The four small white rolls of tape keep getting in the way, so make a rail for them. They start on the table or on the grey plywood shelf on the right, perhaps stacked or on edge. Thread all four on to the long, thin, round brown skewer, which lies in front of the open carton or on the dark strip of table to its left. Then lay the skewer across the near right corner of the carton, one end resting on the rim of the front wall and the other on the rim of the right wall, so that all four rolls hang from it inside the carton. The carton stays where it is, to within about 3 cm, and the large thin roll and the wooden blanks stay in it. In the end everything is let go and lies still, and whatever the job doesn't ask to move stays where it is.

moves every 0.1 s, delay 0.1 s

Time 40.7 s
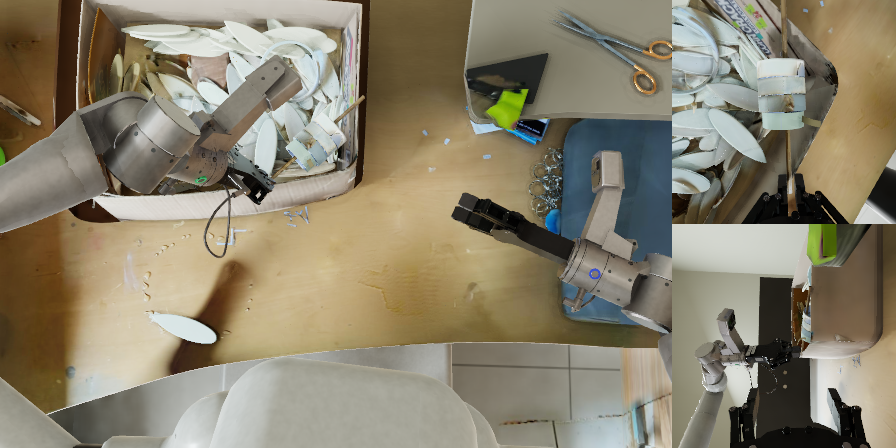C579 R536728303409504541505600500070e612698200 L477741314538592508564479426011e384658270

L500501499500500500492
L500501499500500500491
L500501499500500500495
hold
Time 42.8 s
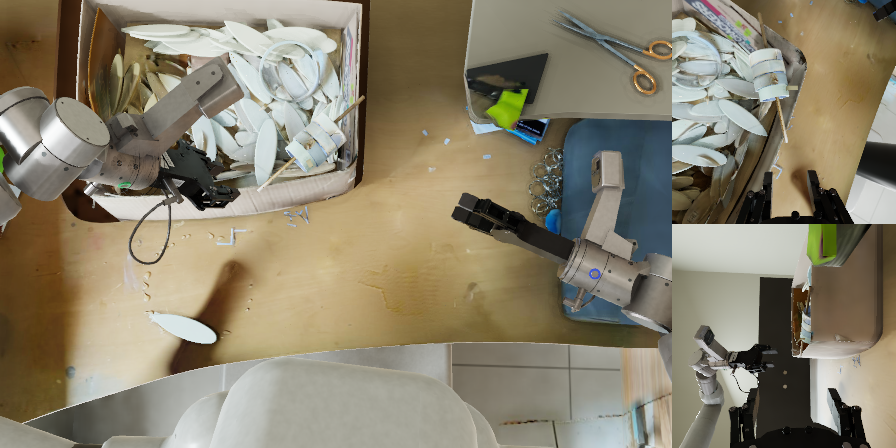C579 R536728303409504541505600500070e612698200 L465724309550586509551480416035e373653251

hold
hold
hold
hold
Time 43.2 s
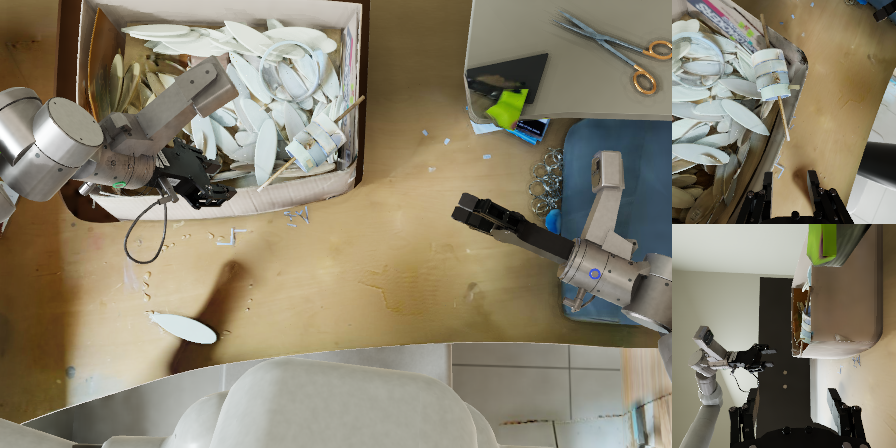C579 R536728303409504541505600500070e612698200 L465724310549586509551480416035e372652250

hold
hold
hold
hold
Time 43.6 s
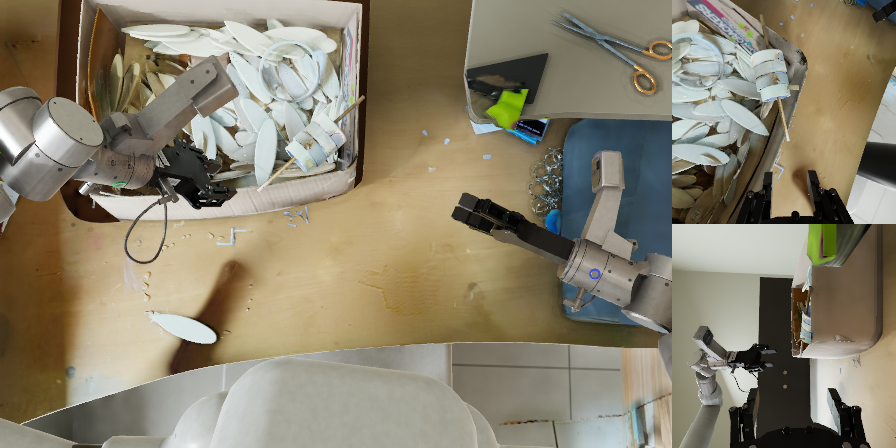C579 R536728303409504541505600500070e612698200 L465723309550586509551480416035e372652250

hold
hold
hold
hold
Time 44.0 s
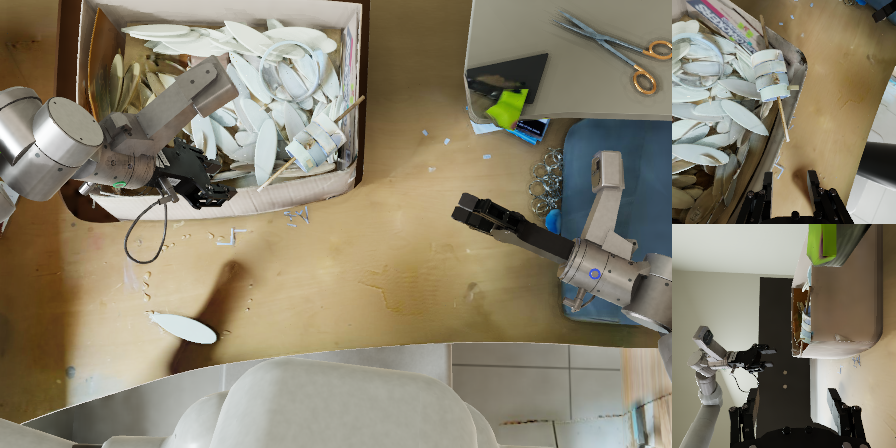C579 R536728303409504541505600500070e612698200 L465723309550586509551480416035e372652250

hold
hold
hold
hold
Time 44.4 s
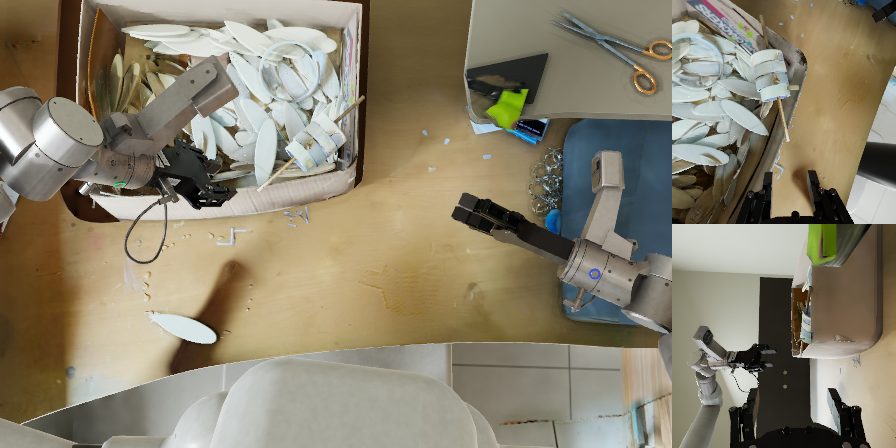C579 R536728303409504541505600500070e612698200 L465723309550586509551480416035e372652250

done
